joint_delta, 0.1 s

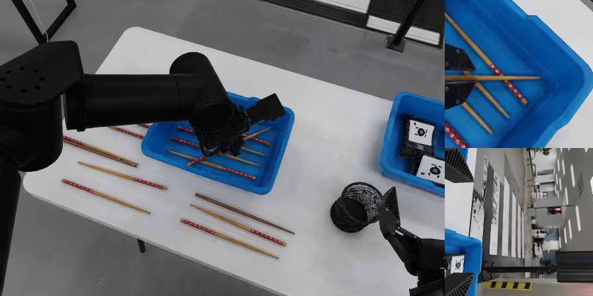R joints 19 -8 -2 -124 -11 14 13, 503 -184 225, 95 30 -5, 30 -95 -5, 107. L joints -81 34 -101 -81 90 56 26, 544 193 35, 37 4 -93, -61 -74 -28, 17. Camera 136 43 835, 42 18 -89, 40 -92 0

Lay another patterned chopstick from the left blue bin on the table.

L506493497513493494494498
